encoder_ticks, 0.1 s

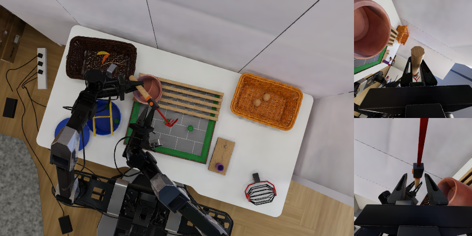R joints 59 151 -111 -67 -64 44, 433 79 296, 96 -15 21, 14 -38 -91, 46. L joints -4 130 -103 2 -55 -91, 518 143 268, 42 -86 -28, 49 -4 87, 19. Camera 395 -37 1415, 3 1 -100, 27 -96 0
2718,3766,780,1287,1318,2554,46,2000,3530,874,2074,1424,1010,19

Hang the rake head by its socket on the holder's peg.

2694,3801,700,1331,1335,2560,46,2000,3530,874,2074,1424,1010,0
